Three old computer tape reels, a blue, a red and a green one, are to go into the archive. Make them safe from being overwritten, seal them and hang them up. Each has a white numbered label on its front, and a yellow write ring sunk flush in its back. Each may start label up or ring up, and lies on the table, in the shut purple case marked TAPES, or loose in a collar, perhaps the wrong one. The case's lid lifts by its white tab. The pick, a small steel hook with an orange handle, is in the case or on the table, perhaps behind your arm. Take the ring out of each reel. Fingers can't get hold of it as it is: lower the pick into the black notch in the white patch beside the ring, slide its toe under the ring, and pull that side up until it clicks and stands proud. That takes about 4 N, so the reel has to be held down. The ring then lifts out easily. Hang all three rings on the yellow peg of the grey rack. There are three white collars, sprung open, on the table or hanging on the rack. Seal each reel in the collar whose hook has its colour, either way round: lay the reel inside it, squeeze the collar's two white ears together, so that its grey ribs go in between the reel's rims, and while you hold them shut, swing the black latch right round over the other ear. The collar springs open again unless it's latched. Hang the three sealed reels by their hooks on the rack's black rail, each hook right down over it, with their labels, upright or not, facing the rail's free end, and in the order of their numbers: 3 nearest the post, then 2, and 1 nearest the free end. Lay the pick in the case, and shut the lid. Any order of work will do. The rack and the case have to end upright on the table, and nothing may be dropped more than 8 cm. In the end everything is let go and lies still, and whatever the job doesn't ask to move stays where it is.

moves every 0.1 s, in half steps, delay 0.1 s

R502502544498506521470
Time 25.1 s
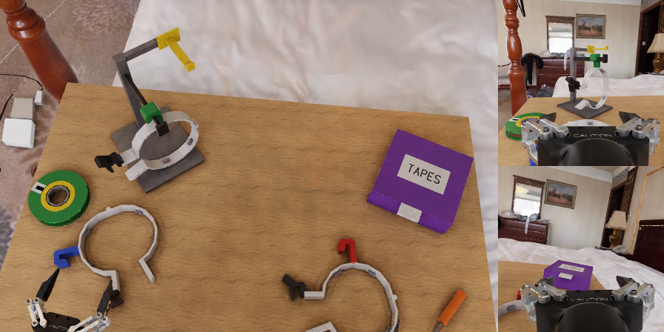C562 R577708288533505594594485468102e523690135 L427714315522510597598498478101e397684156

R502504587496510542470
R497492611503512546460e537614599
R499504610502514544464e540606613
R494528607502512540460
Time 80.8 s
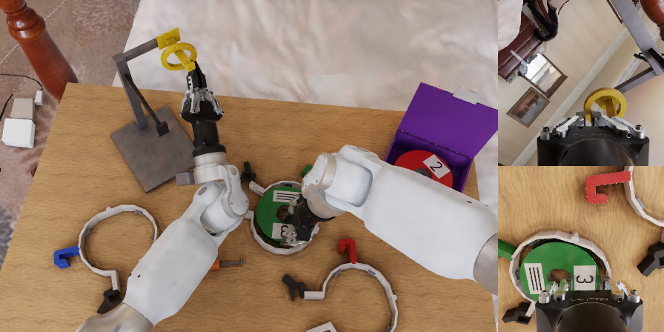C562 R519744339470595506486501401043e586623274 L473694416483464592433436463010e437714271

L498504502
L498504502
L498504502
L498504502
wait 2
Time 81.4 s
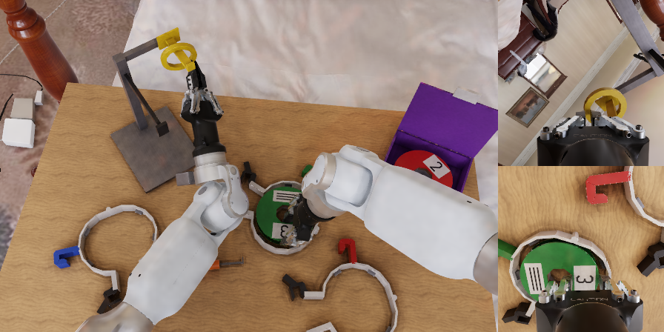C562 R519744340470595506486501401043e586623274 L473694416483464592433436463010e438714271

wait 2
R500500500500500500514 L500502500500500500514
R500502502500500500510 L500502500500500500512
R500502502500500500509 L500500500500500500510
L502496498
R513466495498502500500 L509504472
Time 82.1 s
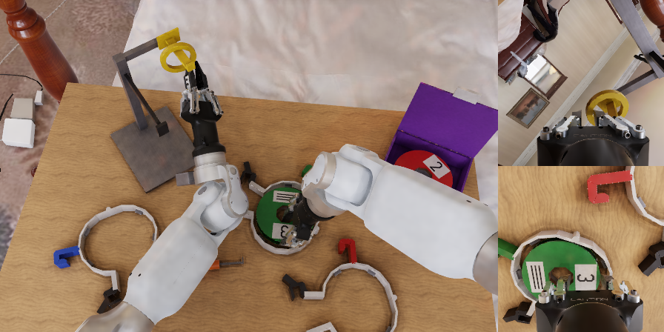C562 R519744340470595506486502401052e586623273 L473695417483465592433436463021e437714271

R525432493498504500500 L518512446
R535424493494530501500 L536510424498500502500
R535438483486552501500 L549500415499500506500
R532458478482560501507 L546490420491498528500
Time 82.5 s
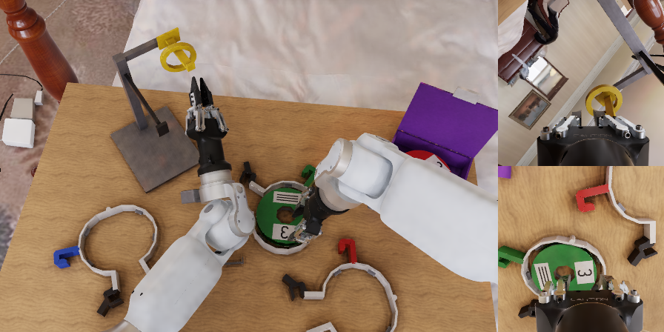C562 R524733338470595505471496404052e590618269 L477697406483465592434434463021e435718264

R525466483484562501507 L530492433481496548500
R521476482482562501509e502456479 L514486444480496557500
R515478483482562503506e468414492 L515488448483498560500
R525482493483562497507 L516494454483502562495
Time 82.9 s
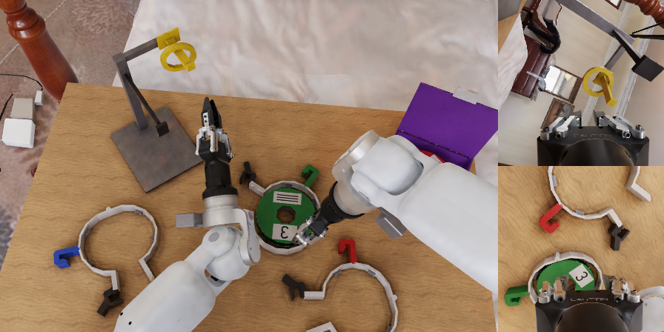C562 R528726333469595506431482429060e594613263 L482697393490474596464411472021e426721258

R524484496483562497505 L510502457479502561495
R515490495482562499506 L499508462479502561494
R510492498484562499500e460450504 L497504462481506563500e428490495
R507494503484562501506e452452507 L502504465483512562500
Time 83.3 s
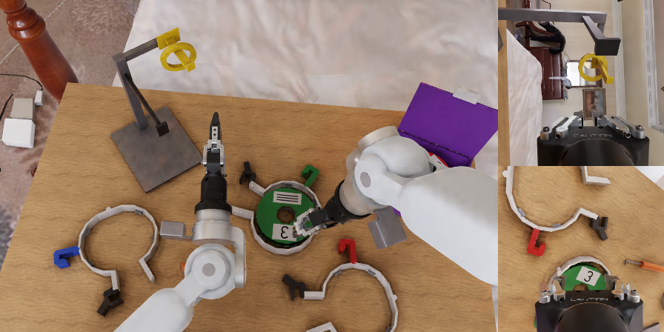C562 R529723333471596507407474472067e587600263 L484699386502487599508401487016e417722252

R505496505484562499505 L512508467483516562500
R502500512484562499507 L511502471487520561500e438478506
R497500515484562501505 L511504473489524559500e449480499
R495502519484562501507 L503514475488524557495
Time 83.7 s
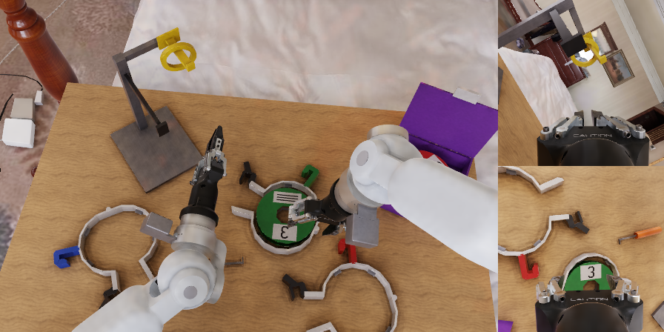C562 R527723334473596507406472520073e578593265 L486702380517504598550414495015e401716255

R494502520486562501505e488504512 L502512479491528559495
R488504523486564501506e498516513 L508512480495532558500
R478508523485564505500 L507514482494534556500
R474512525485562505506 L507522484496538556500
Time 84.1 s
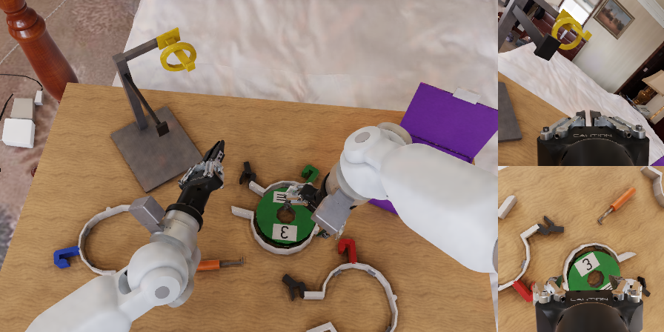C562 R525723338475596509428475565080e574594268 L487707376532523592580442486010e388707260

R473512528484562503505 L506516489500540553500e455446529
R471514530484564503505e499538525 L504524489499540551500e460448528
R468514533487564505500e506546523 L504524491501542549500
R464516533485564507500 L501528496505546548500
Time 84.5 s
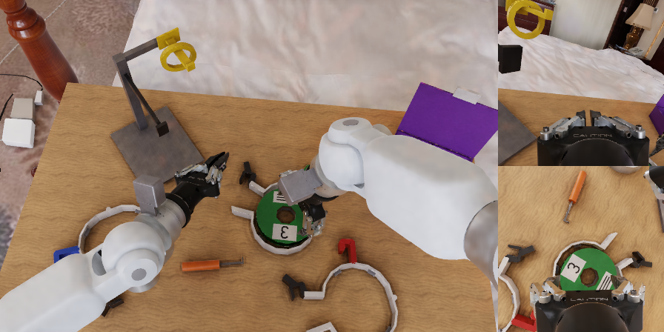C562 R519726345477597510467483593086e571599273 L490711372547540579588474461010e379696266

R464516535485564505500 L502532498507546548500
R461518540487564505500 L500536500509546547500
R459518540489562506500e491556528 L502534500510550543500e482418546
R459520542487564507500e489560529 L498538502512550541490e487416547
